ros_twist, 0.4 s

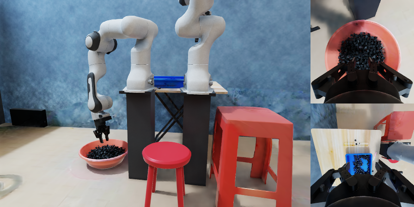R 324 -155 844, -3 0 -100, -100 -1 3, 85. L 130 467 159, -12 -26 -96, -93 38 1, 42. Camera -1143 -119 712, 96 17 -21, 17 -99 0

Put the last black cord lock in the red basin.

right_twist: {linear: {x: 0.000, y: 0.000, z: 0.000}, angular: {x: 0.00, y: 0.00, z: 0.00}}
right_gripper: {position: 0.085}
left_twist: {linear: {x: 0.112, y: -0.010, z: 0.251}, angular: {x: 0.00, y: 0.00, z: 0.00}}
left_gripper: {position: 0.043}
